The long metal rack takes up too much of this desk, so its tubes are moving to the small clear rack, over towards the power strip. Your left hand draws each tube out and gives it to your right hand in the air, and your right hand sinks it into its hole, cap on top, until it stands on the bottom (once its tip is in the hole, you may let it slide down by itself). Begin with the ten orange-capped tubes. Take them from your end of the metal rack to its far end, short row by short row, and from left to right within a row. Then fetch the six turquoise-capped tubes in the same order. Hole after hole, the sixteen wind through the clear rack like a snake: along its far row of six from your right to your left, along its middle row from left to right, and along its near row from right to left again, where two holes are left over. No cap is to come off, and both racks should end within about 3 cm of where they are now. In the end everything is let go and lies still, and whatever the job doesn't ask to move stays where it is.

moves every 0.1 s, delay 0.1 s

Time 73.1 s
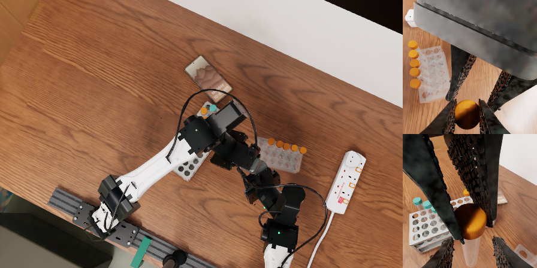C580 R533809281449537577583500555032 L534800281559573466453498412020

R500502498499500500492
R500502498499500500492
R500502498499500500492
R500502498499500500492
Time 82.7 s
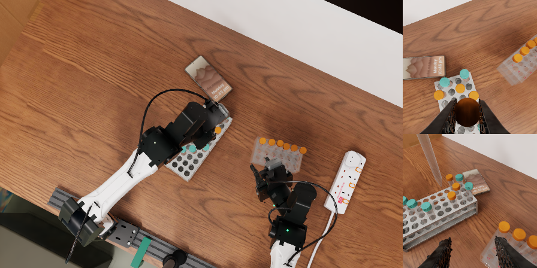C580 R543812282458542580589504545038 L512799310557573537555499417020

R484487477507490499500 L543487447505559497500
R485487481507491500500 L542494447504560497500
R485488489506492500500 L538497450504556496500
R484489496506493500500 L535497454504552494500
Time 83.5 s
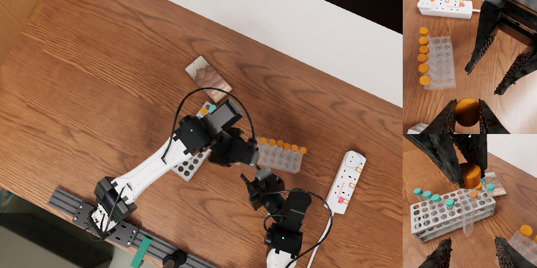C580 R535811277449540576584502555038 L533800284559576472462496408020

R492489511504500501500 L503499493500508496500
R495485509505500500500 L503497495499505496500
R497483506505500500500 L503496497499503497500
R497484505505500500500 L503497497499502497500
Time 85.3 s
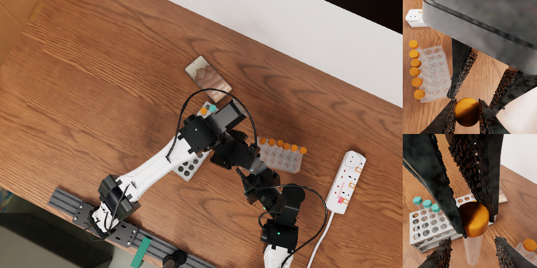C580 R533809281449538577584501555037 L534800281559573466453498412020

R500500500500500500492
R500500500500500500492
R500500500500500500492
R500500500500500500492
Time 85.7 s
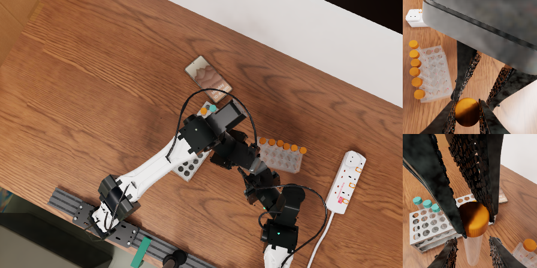C580 R533809281449538577584501555026 L534800281559573466453498412020

R500500500500500500492
R500501500500500500492
R500501500500500500492
R500500500500500500494
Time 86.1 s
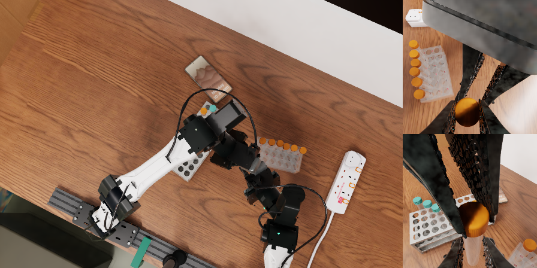C580 R533809281449538577584501555015 L534800281559573466453498412020

R500500500500500500494
R500500500500500500495
R500500500500500500506
hold
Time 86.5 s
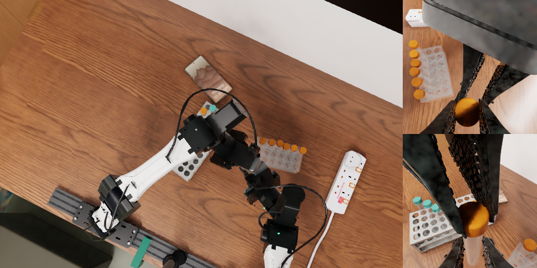C580 R533809281449538577584501555015 L534800281559573466453498412020

hold
hold
hold
L500500500500500500514
L500501500500500500513
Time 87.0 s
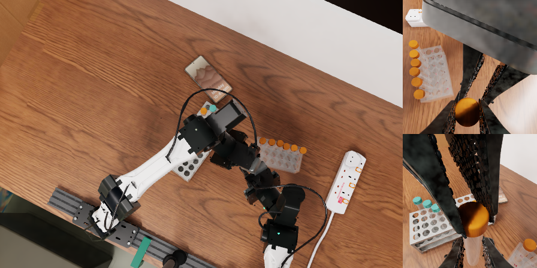C580 R533809281449538577584501555015 L534800281559573466453498412023

L500500501500500500507
hold
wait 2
R502500499 L497498502
R504500498 L493496504
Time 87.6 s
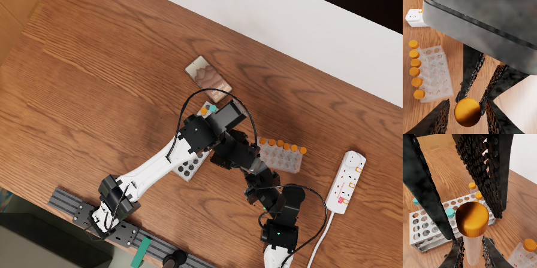C580 R533809281449538577584501555015 L534800281559573466453498412032

R512502501500503500500 L488493509500497499500
R519503504500506500500 L484490515500493498500
R529510516501513500500 L482490520500483498500
R535518527500519500500 L481490520501475497500
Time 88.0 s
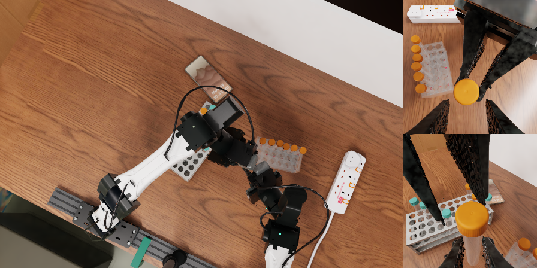C580 R535807282452536580585498552015 L532800284560573468455498411032

R537537531496522502500 L480490521500464498500
R538553530492524503500 L478492525497456499500
R530559521490519503500 L476500531495447500500
R522559512490515503500 L474509537494441500500
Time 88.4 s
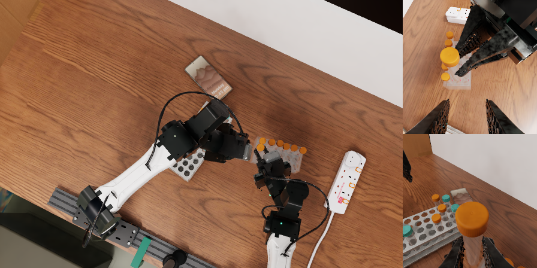C580 R545811293468531590593494536015 L529796291572569492484505401032

R514551505492509503500 L473523539493437500500
R508545501493506503500 L472533540494436499500
R505534500494503502500 L472546537495438498500
R504524500495502502500 L470552538496440498500
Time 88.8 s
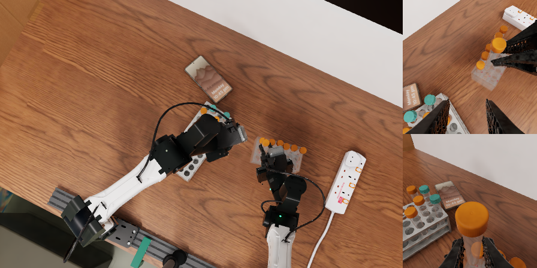C580 R549821297475532591596496528015 L525803301568567530538502408032

R502518499496502501500 L470553534498447498500
R502516498496502501500 L472552530500454497500
R502517498496501501500 L476552522499466499500
R501517497495501501500 L478549515499475501500
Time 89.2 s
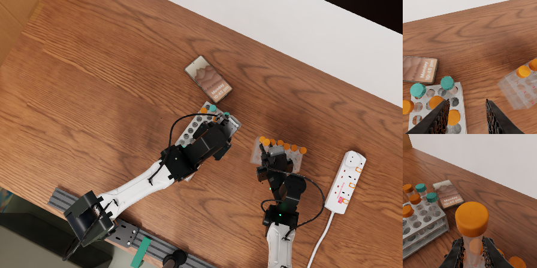C580 R550822298476532592596496527015 L520818310550566556575499434032

R501518497495501501500 L483532509500483501500
R501517497495501501500 L487519504500489501500
R501516497496501501500 L489511502501492501500
R500513497497500501500 L490508502501494501500
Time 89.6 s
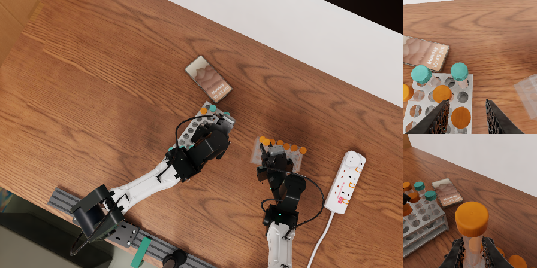C580 R550823298476533591596496526015 L518827312542567562583499445032

R500509497 L490509501500495501500
R500503499 L490509501500496501500
L490509501500496501500
L492506501500496501500
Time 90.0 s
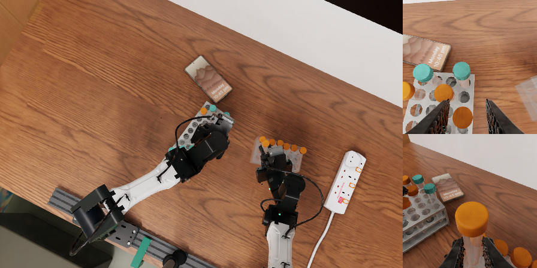C580 R550826297476535590596498526015 L517828312541567563584499446032

L496501501
L498499501
hold
hold
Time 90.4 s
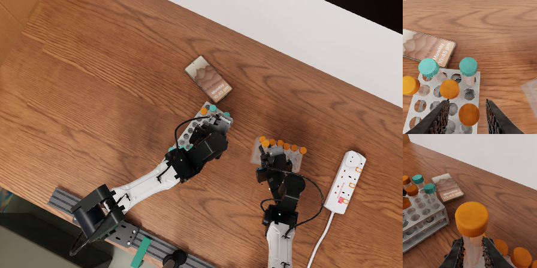C580 R550826297476535590596498526015 L516829312538567564586500449032

hold
hold
R500502500 L500503499500501501500
R500504500499500500500 L500506499
R500510500 L500512500499501503500
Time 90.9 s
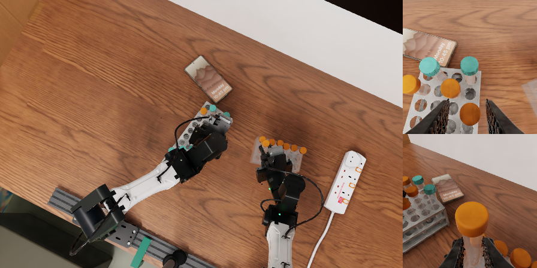C580 R550826297476535591596497526015 L515830312538567564586500449032

R500514501497500500500 L501517500498501504500
R500517501496499500500 L501519500497501504500
R501517501496499500500 L501517500498501503500
R500513501 L501510500
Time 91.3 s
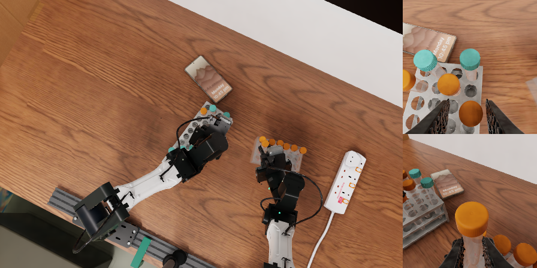C580 R550830297476537590596499526015 L515833312536569563586501449032

R500509502 L501507499
R500503501 L501506499
R500502500 L501505499
L501505499
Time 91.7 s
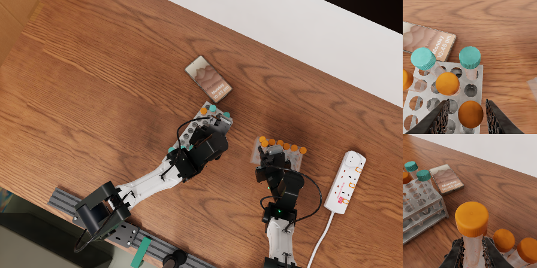C580 R550833298476539589596500526015 L515834312536569563586501449032

L501505499
L501505499
L501503499
hold
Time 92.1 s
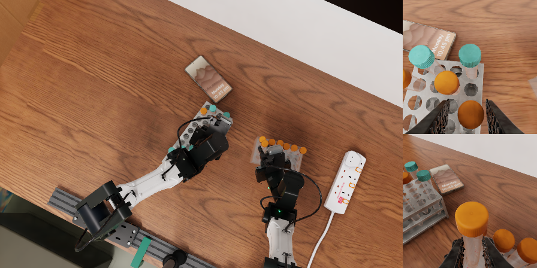C580 R550833298476539589596500526015 L515835312536569563586501449032

hold
hold
R499500500500499500524 L501500500499501501495
R499500500500499500524 L501500500499501500495
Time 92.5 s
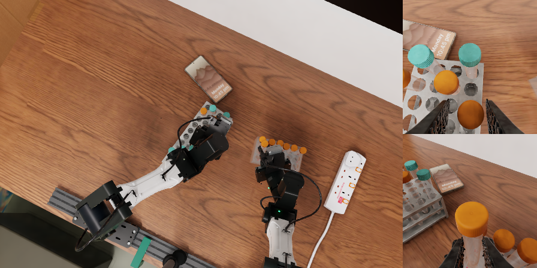C580 R550833298476539589596499527020 L515835312536570562586502449031

R499500500500499500513 L501500500500500500492
L501498500500500500492
L500498501500500500492
L500498501500500500492
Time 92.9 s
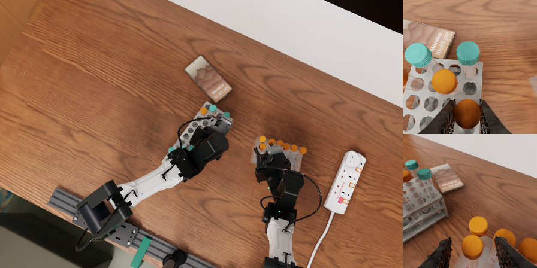C580 R550833298475539589596499527038 L515836312536570562586501449021

L500498501500500500492
L501498501500500500495
L501498500500500500495
R501491503 L504488502501500498506
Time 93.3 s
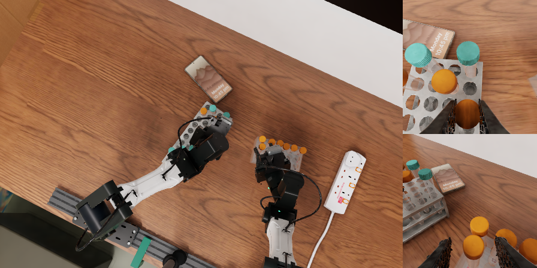C580 R550833298475539589596499528038 L515836312536570562586502449020

R502482506502500500500 L507478505502500497500
R501468506503500499500 L508465505503500496500
R501454505505500499500 L508454505503500495500
R499443499506499499500 L506443503504500494500
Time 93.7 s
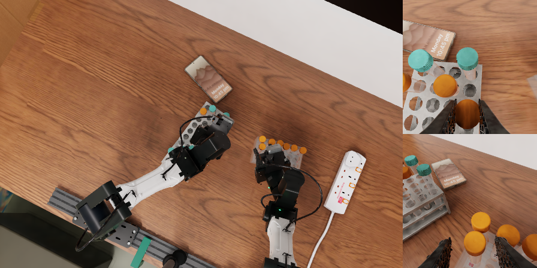C580 R549834297474543586596502528038 L516833312534572561586503449020

R498436496508497498500 L505433502505500493500
R496437492508496498500 L504427501505500492500
R495440489507495498500 L502429501504500493500
R493449486507493499500 L502436497504503494500
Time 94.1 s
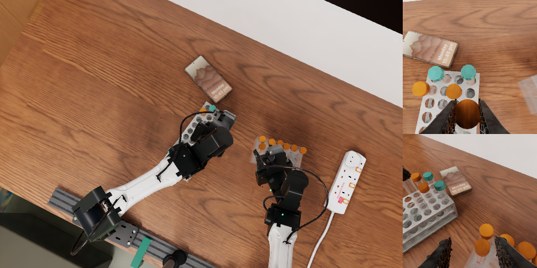C580 R548822294471544585595503531038 L516819312534572561586503448020

R492455484508492498500 L503440494503507495500
R491467480508491499500 L507448487503516495500
R489473478507490499500 L512453482503525495500
R488481475506490499500 L516463475503535496500
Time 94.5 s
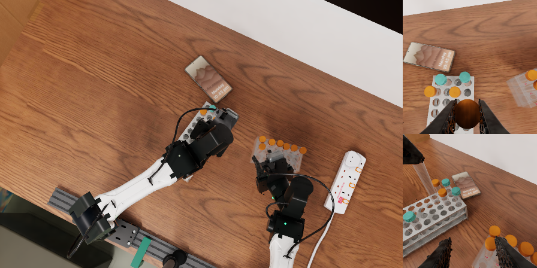C580 R545813288465541584593503538038 L517807309539572557580503441020

R486489473504489499500 L519469471503543497500
R486493473503490500500 L522473466503550497500
R487493474503490500500 L525472461503556496500
R488492476504491500500 L527473458503559495500
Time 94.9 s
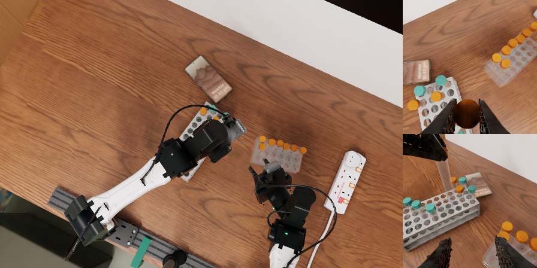C580 R542811281456540581589503546038 L522802302557574535551502414020

R489492479504492499500 L530479458503561495500
R488493486504493499500 L528489460503558496500
R488494492503494499500 L525491463503555494500
R487495501502496500500 L520491468502547493500
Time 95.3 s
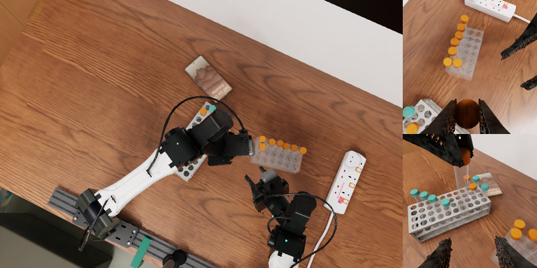C580 R539810276451539578585502553038 L530800290565576496496498400020

R485496508 L517491473502541492500
R484496513 L512495480501530493500
R487498516 L509499485500521494500
R493496514 L506498491500512494500
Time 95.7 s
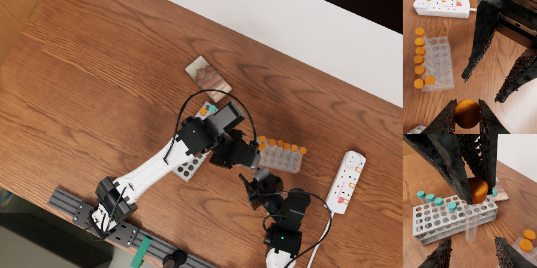C580 R534810278447538576582501557038 L533801283558576471460496408020

R497493511500503500500 L506494495500507494500
R501489509502503500500 L505493496500504495500
R501487508503503499500 L504493497499503496500
R501488506502503500500 L504494497499502496500
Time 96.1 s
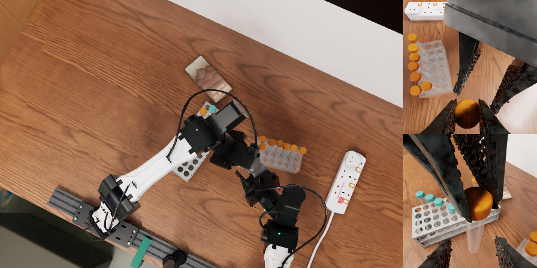C580 R532812279447539575582502557038 L533802282558575468454497411020

R501488506502503500500 L504494497499502497500
R501488505502502500500 L503495498
R501488505 L503496499
R500490504 L502498499
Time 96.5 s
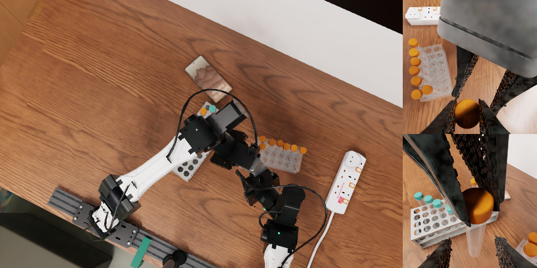C580 R533811280448538576583502556038 L534800281559574467453498412020

R500494502
R500496501
R500497500
R500497500
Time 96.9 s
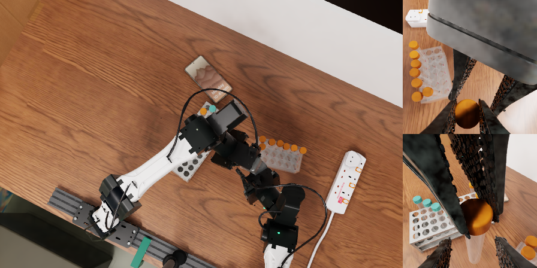C580 R533810281449538577583501555038 L535800281559573466452498412020

R500498500
R500498500
R500498500
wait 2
R500499499501500500495
R500499499501500500495
R500500499500500500492
R499502499499500500492
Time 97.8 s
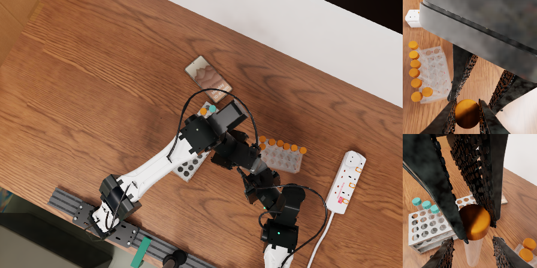C580 R533808281449537578584500555032 L535800281559573466452498412020

R500502499499500500492
R500502499499500500492
R500502499499500500492
R500502499499500500492
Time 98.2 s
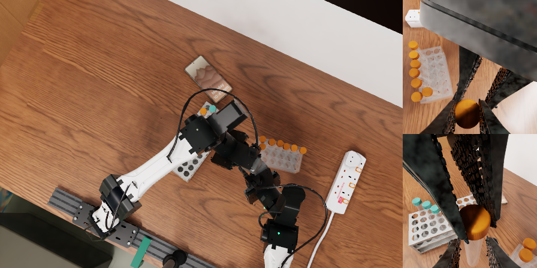C580 R533808281449537577584500555020 L535800281559573466452498412020

R500501500500500500492
R500501500500500500494
R500501500500500500494
R499501500500500500495
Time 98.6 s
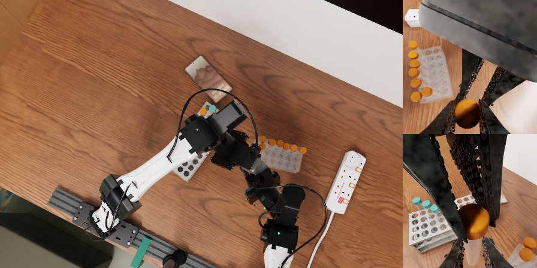C580 R533809281449537577584501555015 L535800281559573466452497412020

R499501500500500500495
R500501500500500500506
hold
hold
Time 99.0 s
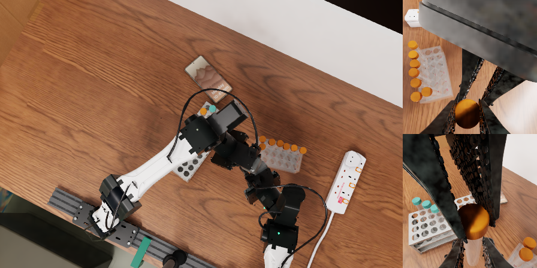C580 R533809281449537577584501555015 L535800281559573466452497412020

hold
L500500501500499500514
L500500500500500500513
L499500500500500500507
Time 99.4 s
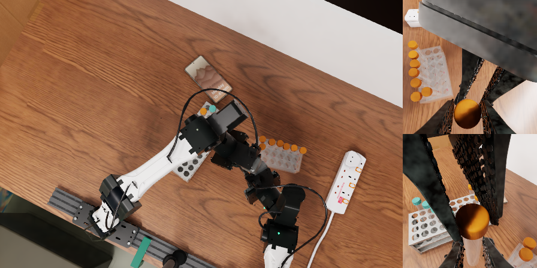C580 R533809281449537578584500555015 L535800281559573466452497412029

L500500500
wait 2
R502500499 L496498502
R504498498 L492496504
R514496501501502499500 L485493512500496499500
R523493504502505499500 L478489520501492498500
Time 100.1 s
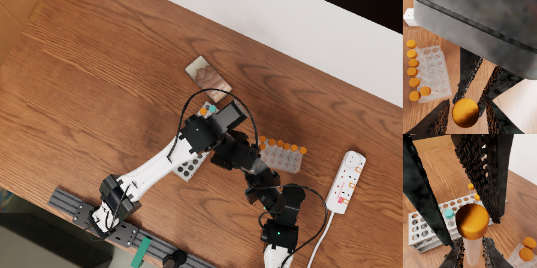C580 R533809281449538577584501555015 L534800281558574466453497412032

R536498513502511499500 L472489532502482497500
R543504520502515499500 L469488538502473497500
R548517527500519500500 L464496544500462498500
R551528528498522501500 L461506551498455499500
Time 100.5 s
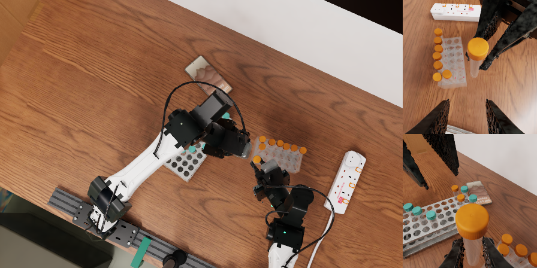C580 R542808285458535584589497546015 L528798293568571481469503405032

R542538523496520502500 L457526556496449500500
R533546516493517503500 L455540560494445500500
R520547509493511503500 L455554556493446500500
R513543506494508503500 L455560554493448500500
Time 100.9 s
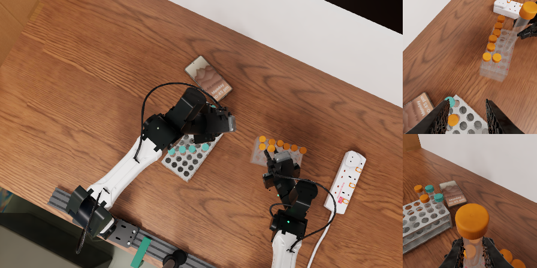C580 R552817293472533590595495531015 L519805311573566517516507402032

R509531506496505502500 L460559543494456501500
R508522506497504502500 L464554535495463501500
R507514504498503501500 L473544523496474501500
R505512502497503501500 L478541513495483502500
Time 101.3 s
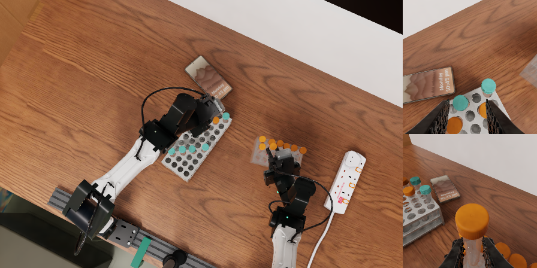C580 R555823295475534591596496528015 L511820324563564544553505416032

R504511500497502501500 L482531506495489503500
R504510500497502501500 L486520503497493503500
R504510500497502502500 L488513503498495502500
R504510500497502501500 L489512502498496502500
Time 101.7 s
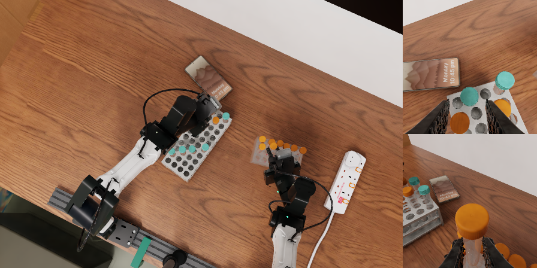C580 R555824295475534591596496528015 L509826326559566547560503420032

R503509500498502501500 L489513501498496503500
R503505500 L489513501498496503500
R502504499 L491510501498497502500
R501502499 L494506501
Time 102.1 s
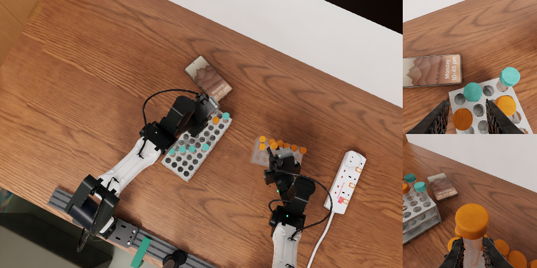C580 R556826296477535591597497526015 L507828326557567548562503422032

L497503500
hold
hold
hold
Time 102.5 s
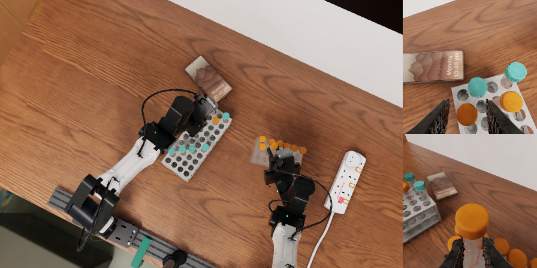C580 R556826295477535591597497526015 L506829327556568548563503422032

hold
R500502500 L500503500
R500504500499499500500 L499506501499500501500
R500509501 L499512501498500502500
R499512501497499500500 L498516502498500503500
R499514501497498500500 L499515501498500503500
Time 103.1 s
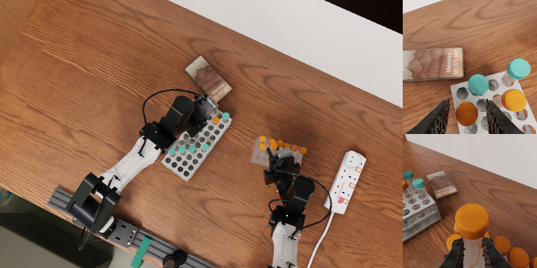C580 R556828296477536590597498526015 L506832326555569547563502422032

R499513501498498500500 L499513501
R499511501 L500506501
R498507501499497499500 L500502501
R498504500
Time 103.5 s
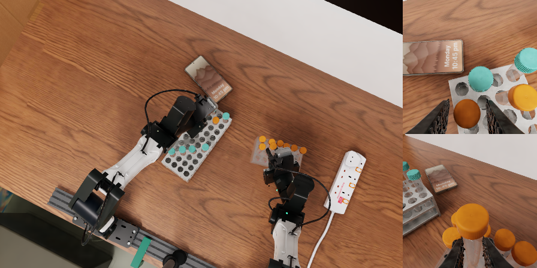C580 R556832296476539589597500526015 L505836326553571546563502423032

hold
R498498501
R498498501
R498498501
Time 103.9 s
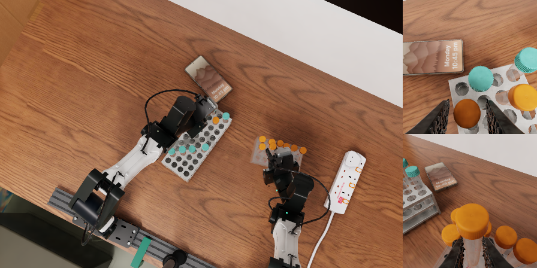C580 R556834296476540589597500526015 L505836326553571546563502423032

R499497501
R499497501
R500496502
R500496502
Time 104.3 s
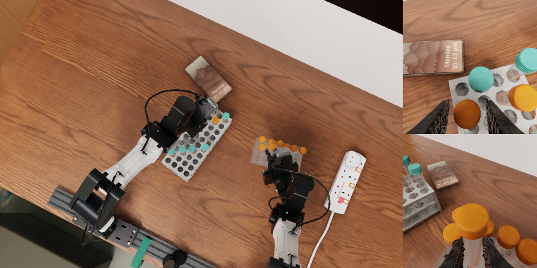C580 R555834296475540588596499528015 L505836327553571546563502423032

R501496502
R502497502
R502497502
R501499501
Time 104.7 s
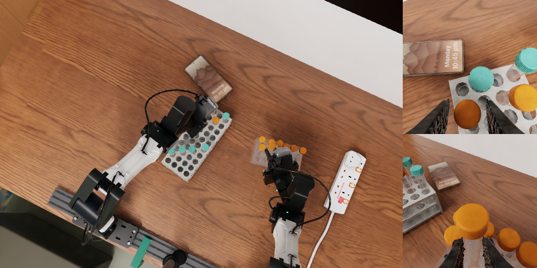C580 R555833296474539588596499529015 L505836327553571546563502423032

hold
hold
hold
R501500500500501500524 L500499500500500500495
R501500500500501500524 L500500500500500500495
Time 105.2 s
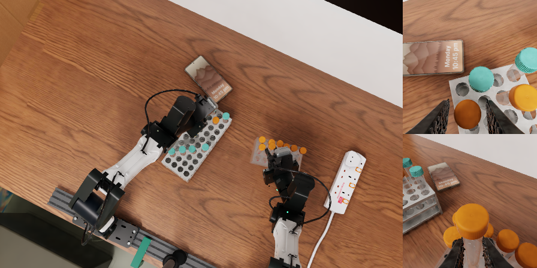C580 R555833296474539588596499529020 L505836327553571546563502422031

R501500500500501500513 L500500500500500500492
L500499500500500500492
L500500500500500500492
L500499500500500500492
